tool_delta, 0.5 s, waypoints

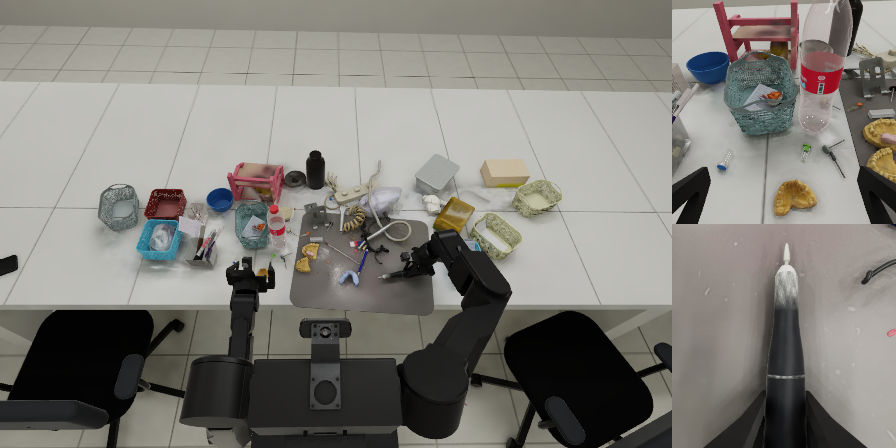R 289 1195 625, -50 86 -10, -18 0 98, 24. L -234 1071 581, -1 35 94, 100 3 0, 99. Camera 1212, 2 82 57, 100 -3 0

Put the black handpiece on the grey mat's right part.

R499504501500499501476 L498499500
